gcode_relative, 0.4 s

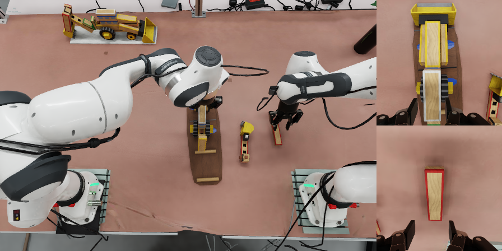R 260 -366 76, -49 -2 -87, 5 -100 0, 54. L 301 -8 210, 0 0 -100, -2 -100 0, 44. Camera -49 27 1057, 31 3 -95, 0 -100 -3

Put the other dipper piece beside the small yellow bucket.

T1 G91 G1 X-17.7 Y-2.4 Z-28.5 A0.0 B0.0 C0.0 S53.8
T2 G91 G1 X0.0 Y0.0 Z0.0 A0.0 B0.0 C0.0 S44.5
